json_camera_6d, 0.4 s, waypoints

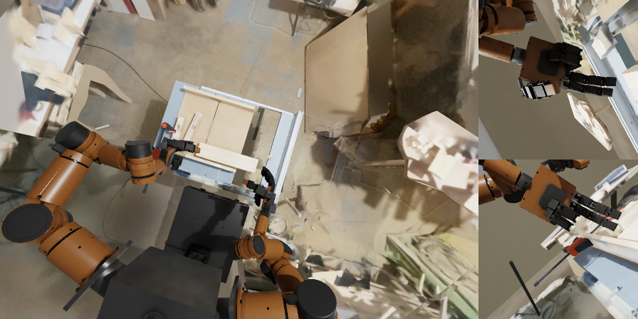R 50 110 969, -85 -51 12, -15 1 -99, 150, tips -94 -46 167, -184 -207 115, -161 -231 111, -37 -91 43, -19 -109 35. L -217 -29 957, 98 9 17, -19 26 95, 151, tips -94 46 167, -183 208 115, -160 232 110, -37 91 42, -18 109 35. Camera 1154, 0 -7 -100
{"right": {"position": [0.050, 0.110, 0.969], "rotation": [-0.499, 0.863, 0.080, -0.147, 0.007, -0.989], "gripper": 0.150, "thumb": [-0.094, -0.046, 0.167], "index": [-0.184, -0.207, 0.115], "middle": [-0.161, -0.231, 0.111], "ring": [-0.037, -0.091, 0.043], "little": [-0.019, -0.109, 0.035]}, "left": {"position": [-0.217, -0.029, 0.957], "rotation": [-0.044, 0.960, -0.277, -0.186, 0.265, 0.946], "gripper": 0.151, "thumb": [-0.094, 0.046, 0.167], "index": [-0.183, 0.208, 0.115], "middle": [-0.160, 0.232, 0.110], "ring": [-0.037, 0.091, 0.042], "little": [-0.018, 0.109, 0.035]}}

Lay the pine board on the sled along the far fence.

{"right": {"position": [0.042, 0.108, 0.997], "rotation": [-0.498, 0.863, 0.082, -0.149, 0.009, -0.989], "gripper": 0.150, "thumb": [-0.094, -0.046, 0.167], "index": [-0.184, -0.207, 0.116], "middle": [-0.160, -0.231, 0.112], "ring": [-0.038, -0.091, 0.042], "little": [-0.019, -0.109, 0.034]}, "left": {"position": [-0.208, -0.026, 0.984], "rotation": [-0.045, 0.960, -0.277, -0.187, 0.264, 0.946], "gripper": 0.151, "thumb": [-0.094, 0.046, 0.167], "index": [-0.183, 0.207, 0.115], "middle": [-0.160, 0.232, 0.110], "ring": [-0.037, 0.091, 0.042], "little": [-0.019, 0.109, 0.034]}}
